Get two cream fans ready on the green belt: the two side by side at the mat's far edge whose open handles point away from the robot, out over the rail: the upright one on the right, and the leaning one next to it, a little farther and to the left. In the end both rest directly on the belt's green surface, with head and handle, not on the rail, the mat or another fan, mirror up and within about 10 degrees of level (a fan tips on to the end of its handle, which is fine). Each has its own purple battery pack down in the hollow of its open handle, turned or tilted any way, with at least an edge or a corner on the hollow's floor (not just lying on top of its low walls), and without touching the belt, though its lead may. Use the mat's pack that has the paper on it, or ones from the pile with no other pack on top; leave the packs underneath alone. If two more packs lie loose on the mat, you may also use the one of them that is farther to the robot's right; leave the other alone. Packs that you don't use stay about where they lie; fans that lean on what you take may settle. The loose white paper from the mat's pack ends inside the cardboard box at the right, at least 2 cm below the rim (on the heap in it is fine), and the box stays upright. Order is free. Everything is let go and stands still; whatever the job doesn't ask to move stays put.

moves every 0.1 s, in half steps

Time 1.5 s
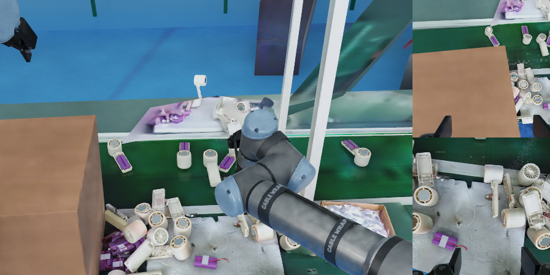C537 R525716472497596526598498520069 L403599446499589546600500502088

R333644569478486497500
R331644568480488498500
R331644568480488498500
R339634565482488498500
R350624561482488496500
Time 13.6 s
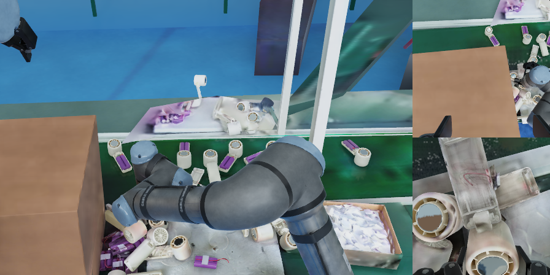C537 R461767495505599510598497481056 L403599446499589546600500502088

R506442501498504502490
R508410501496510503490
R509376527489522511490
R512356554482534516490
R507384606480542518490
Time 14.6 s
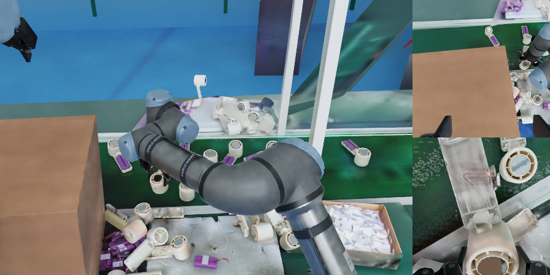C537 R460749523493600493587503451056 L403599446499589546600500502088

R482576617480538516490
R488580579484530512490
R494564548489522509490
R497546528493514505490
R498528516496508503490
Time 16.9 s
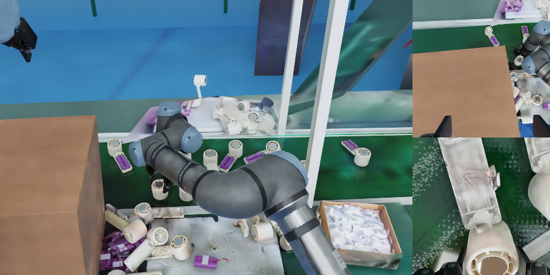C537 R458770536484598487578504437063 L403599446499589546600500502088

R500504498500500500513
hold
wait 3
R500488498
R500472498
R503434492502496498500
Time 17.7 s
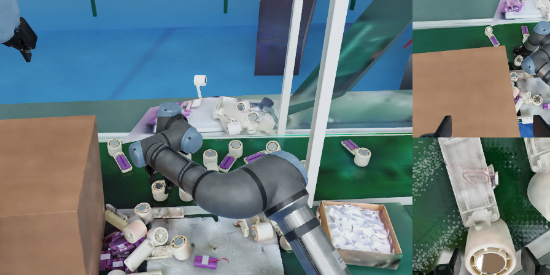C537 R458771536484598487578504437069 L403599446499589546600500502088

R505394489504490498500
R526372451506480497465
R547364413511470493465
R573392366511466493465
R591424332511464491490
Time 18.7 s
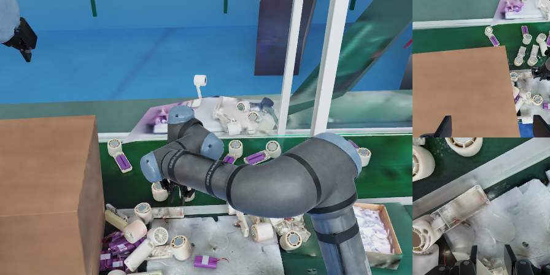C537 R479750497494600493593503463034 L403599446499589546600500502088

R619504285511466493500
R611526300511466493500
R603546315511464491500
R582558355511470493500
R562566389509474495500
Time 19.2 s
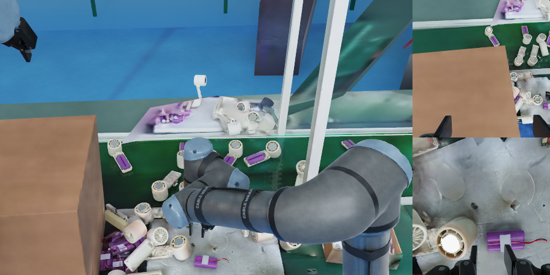C537 R495754468499600498598501479034 L403599446499589546600500502088

R541554426506482497500
R526542453504488498500
R515526474502494498500
R508514487
R505506495
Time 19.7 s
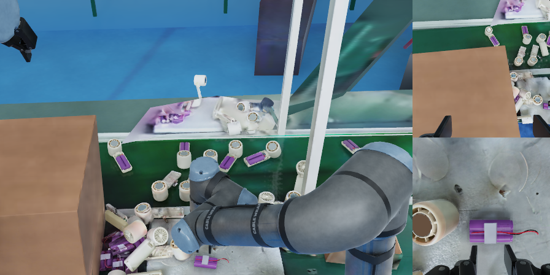C537 R499760460500600499599500485034 L403599446499589546600500502088

hold
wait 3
R500508502
R500518502
R501542506
R503564508
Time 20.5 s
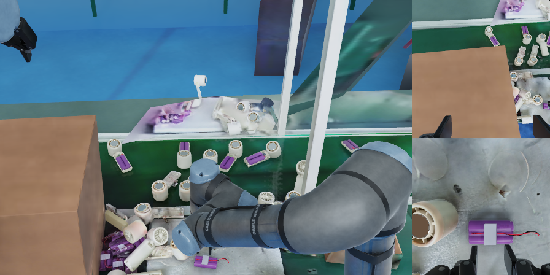C537 R499762460500600500599500486034 L403599446499589546600500502088

R503570508
R503570506
R503556504
R502544502
R502530500
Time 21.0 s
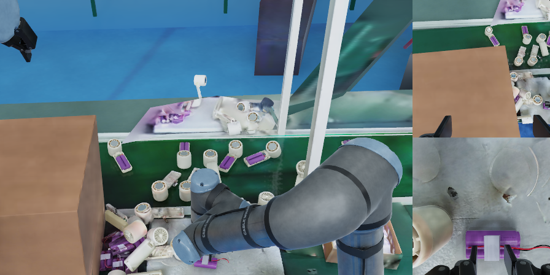C537 R499771461500600500599500486034 L403599446499589546600500502088

R502518500
R502510500500502500466
R502506500500502500466
R502504500500502500466
hold
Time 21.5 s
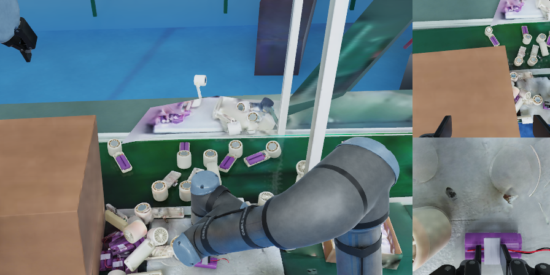C537 R499772461500600500599500485025 L403599446499589546600500502088

R502504500500500500475
R502504498500500498488
R504504498498500498495
hold
hold
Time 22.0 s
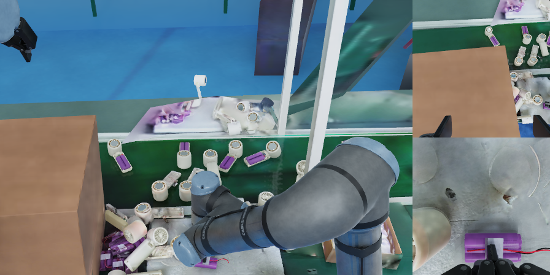C537 R499772461500600500599500485000 L403599446499589546600500502088

hold
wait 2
R500498498
R500494498
R504492498500500500534
R506492497500500500534
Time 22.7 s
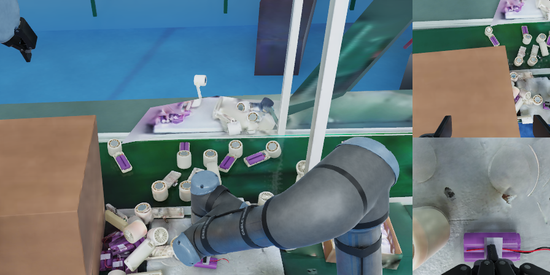C537 R500772461500600500599499485000 L403599446499589546600500502088

R506492499500500500534
R504494498500500500534
R502500498500500500525
R502506500500500500509
R500510500
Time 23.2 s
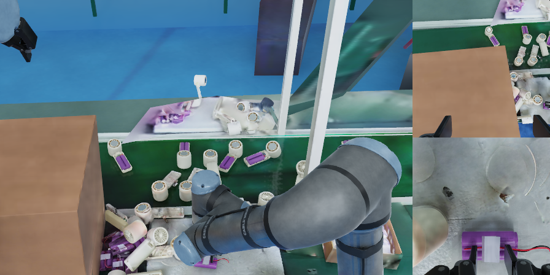C537 R500772461500600500599499485034 L403599446499589546600500502088

R500514500
R500512500
R500510500
R500506500
R502504500
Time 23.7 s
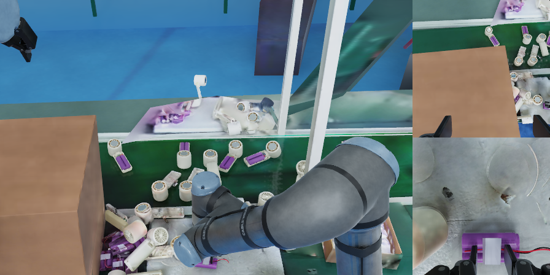C537 R500773461500600500599500485034 L403599446499589546600500502088

R502504500
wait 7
R502502498500500500466
R502502498500500500466
R502502498500500500466
hold
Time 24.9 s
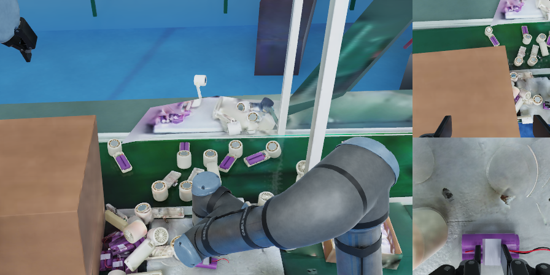C537 R500773461500600500599500485026 L403599446499589546600500502088

R502496496500500500475
R502498496500500500483
R502498496500500500483
R502498498500500500483
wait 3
R500486500
R500474500
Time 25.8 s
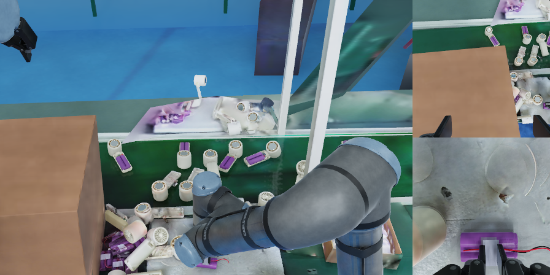C537 R501772461500600500599500485017 L403599446499589546600500502088

R506438501500504500490
R510404503500508500490
R543376509500518500490
R577358515500526500490
R628382525500530500490
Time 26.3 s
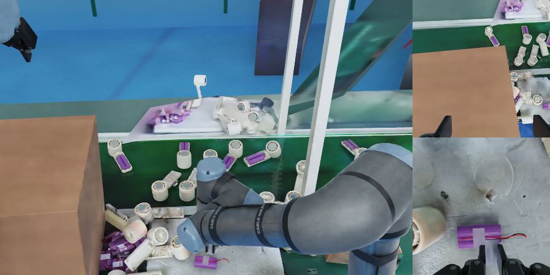C537 R505759462500600500598499479017 L403599446499589546600500502088

R667410532500532500490
R697444536500534500490
R715468538500534500490
R725486537500534500490
R729494538500534500490
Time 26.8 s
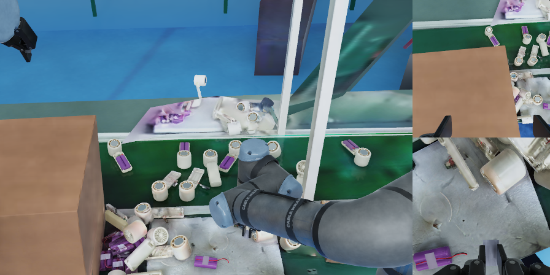C537 R534750467500600500593499462017 L403599446499589546600500502088

R731498540500532500490
R731498540500532500490
R733500540500532500490
R733500540502534500490
R733500540502534500490
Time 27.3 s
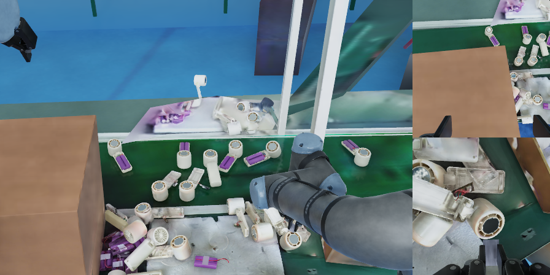C537 R569750473500600500585500447017 L403599446499589546600500502088

R733500540502534500490
R733504542500532500490
R733508542500530500490
R719534538500532500490
R707558537500534500490
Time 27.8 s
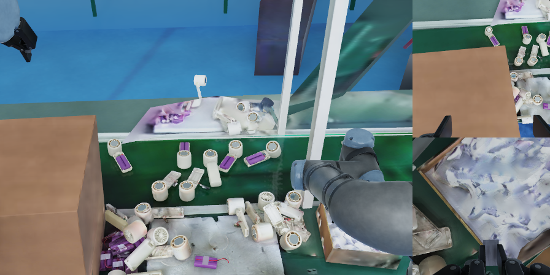C537 R603751480500600500575500433017 L403599446499589546600500502088

R662582527500528500490
R622600523500524500490
R577594513500516500490
R543584509500510500490
R524558505
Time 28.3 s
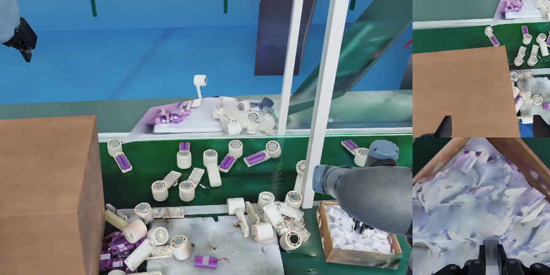C537 R620764483500600500567500425017 L403599446499589546600500502088

R510538501
R506522501
R502512500
R502508500
R500506500
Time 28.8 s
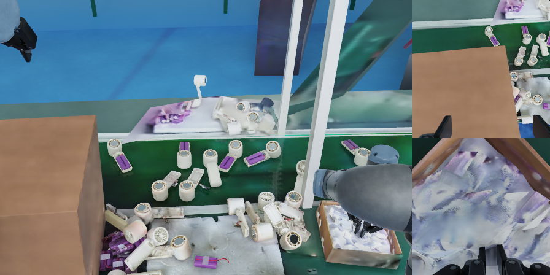C537 R621767483500600500566500425017 L403599446499589546600500502088

hold
hold
hold
R500500500500500500539
R500500500500498500539
R500498500500498500539
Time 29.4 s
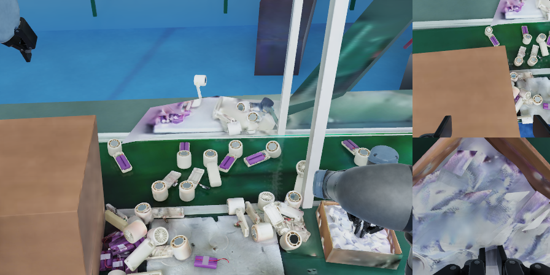C537 R621768483500600500566500425018 L403599446499589546600500502088

R500498500500498500539
R500498500500500500536
R500498500500500500519
hold
hold
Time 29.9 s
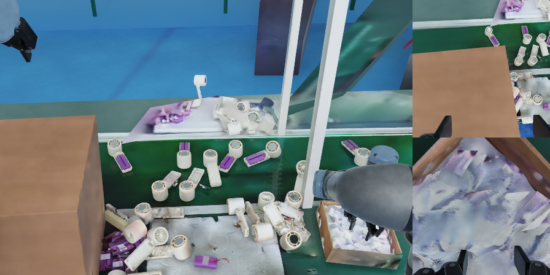C537 R621768483500600500566500425055 L403599446499589546600500502088

hold
R500486500
R500474500
R494438499500504500500
R486402500502510498500
R438392493502522496500
R393390485503532492500
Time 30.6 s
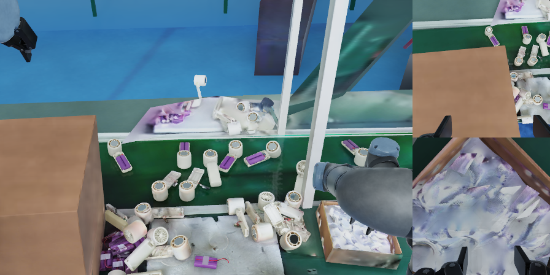C537 R619759482501600500563499422055 L403599446499589546600500502088

R344416475503538490500
R311444467503538490500
R291468463503540490500
R279482459503540490500
R275490459503540492500
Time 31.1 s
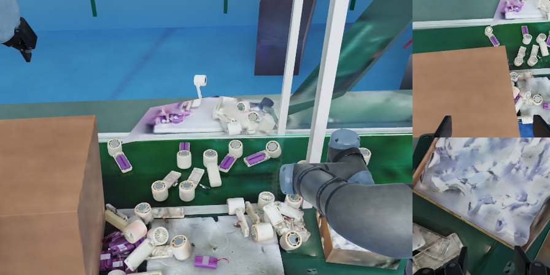C537 R591750478506600500546498411055 L403599446499589546600500502088

R274494457503542492500
R272496456505542491500
R272498456505542491500
R272498456503542490500
R272498456503542490500
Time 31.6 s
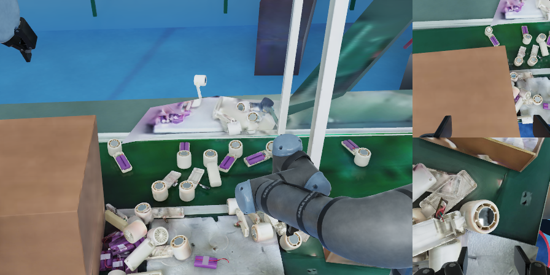C537 R557750472511599500525498403055 L403599446499589546600500502088

R270498456503540490500
R269498458503540490500
R269504458503540490500
R269510458503538492500
R291534461503540492500
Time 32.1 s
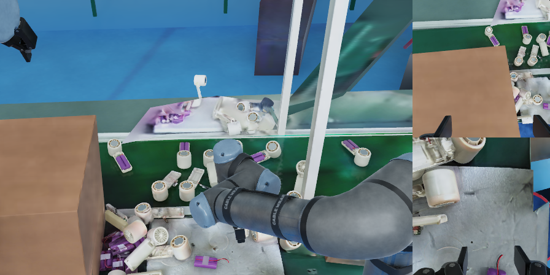C537 R522750466515599499504498400055 L403599446499589546600500502088

R311556465503540492500
R352568472503534492500
R390572479503528494500
R425558485502520496500
R453544490502514498500
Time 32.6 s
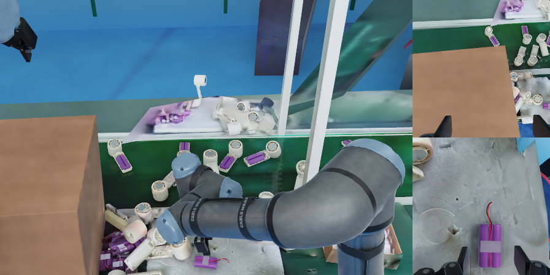C537 R501760462519598497488500401055 L403599446499589546600500502088

R470526494500508498500
R484514498
R490506501
R494502501
R496500500
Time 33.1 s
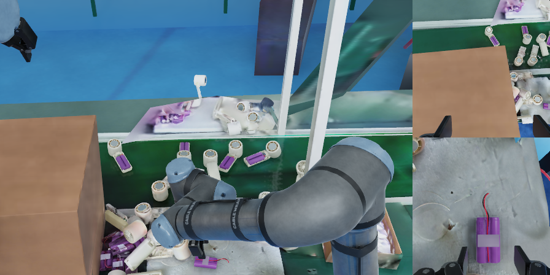C537 R499762462519598497485500401055 L403599446499589546600500502088

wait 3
R500508500
R502516500
R506538501
R510558499
R510568499
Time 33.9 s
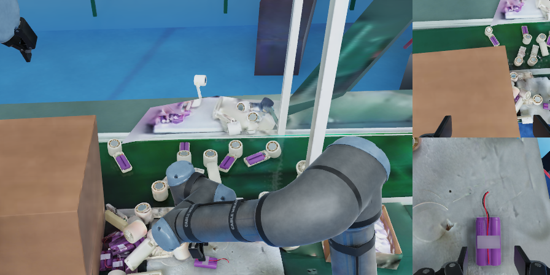C537 R499766462519598497485500401055 L403599446499589546600500502088

R510574499
R508566499
R506558501
R504540500
R502526500
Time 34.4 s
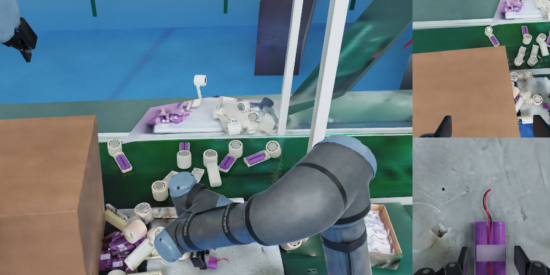C537 R500775461519598497485500401055 L403599446499589546600500502088

R502514500500498500460
R502506500500498500460
R502502500500498500460
hold
R502500500500500500460
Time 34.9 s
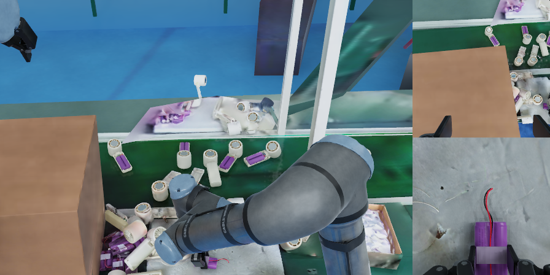C537 R500776461519598497486500401037 L403599446499589546600500502088

R502498500500500500463
R502498500500500500463
R502486500500500500463
R502472500
R499434506500490502490
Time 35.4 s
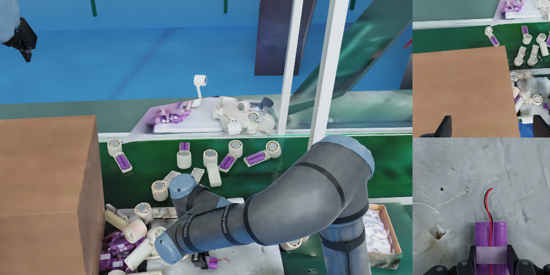C537 R500776461519598497486499401037 L403599446499589546600500502088

R495396511500480504490
R483362542499458508490
R474338567497440510490
R454360615497430512490
R439390656497424512490
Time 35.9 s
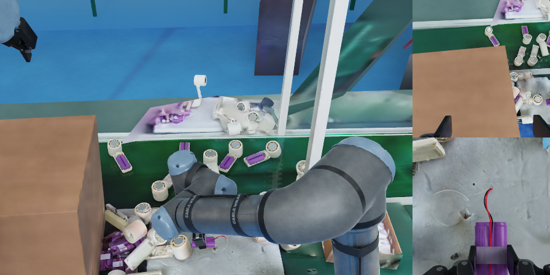C537 R497757469516599499508498400037 L403599446499589546600500502088

R427428687497424512490
R421460708495424509490
R417478718495424509490
R415488723495424509490
R415494725495422511490
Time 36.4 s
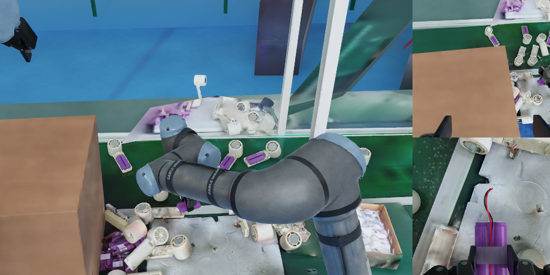C537 R485751499510599502547497412037 L403599446499589546600500502088

R415496725495422511490
R415502725495426511490
R415504725495428511490
R420522710495428511490
R428540695495426511490
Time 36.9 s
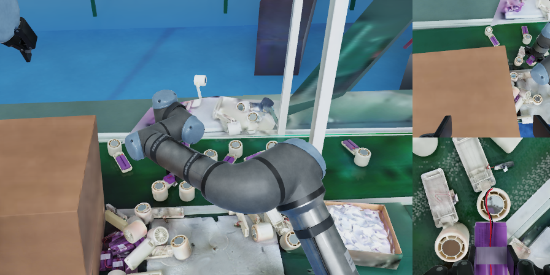C537 R471752533504600502577498436037 L403599446499589546600500502088

R443554652497436510490
R458560616497448508490
R473552575499464506490
R484540548500476504490
R491524527500486502490
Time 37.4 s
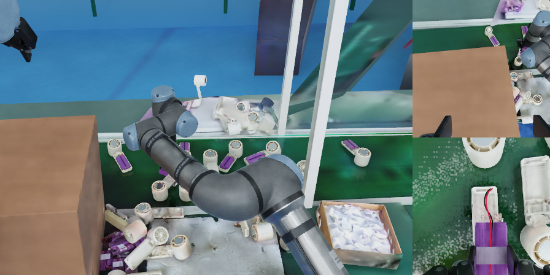C537 R465760550499600501591501458037 L403599446499589546600500502088

R496512516500492500490
R499504508
hold
hold
hold
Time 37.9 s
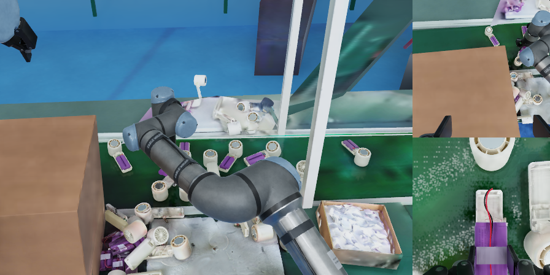C537 R465761551499600501592501460037 L403599446499589546600500502088

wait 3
R503508506
R507518513
R511540524
R516558534
R514564532
R513564528
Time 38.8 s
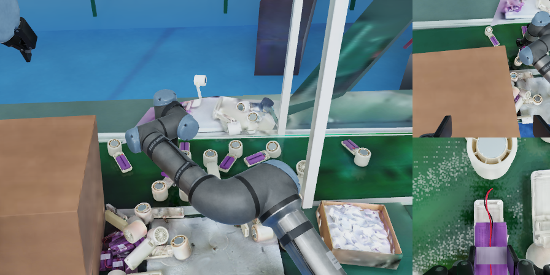C537 R466767555500600501592501460037 L403599446499589546600500502088

R508558517
R505550511
R501536506
R500526502
R500516500500500500519
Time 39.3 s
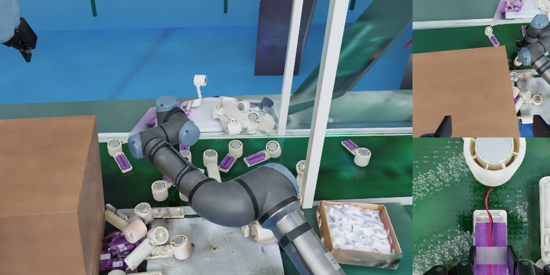C537 R467773557499600501592501460037 L403599446499589546600500502088

R500510498500500500519
R500506498500500500519
R500504498500500500519
R500500500500500500519
hold
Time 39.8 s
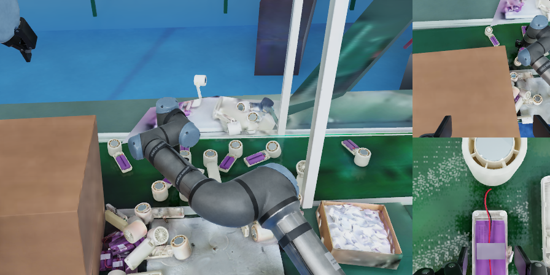C537 R467774557500600501592501460056 L403599446499589546600500502088

hold
hold
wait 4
R500488500
R500476498
R499436494498506502500
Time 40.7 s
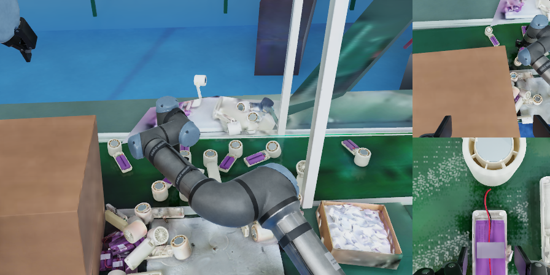C537 R467773557500600501592501460056 L403599446499589546600500502088

R497400490498510504500
R494354467495522505500
R493326445493532507500
R487340394491540507488
R482362349491544509488
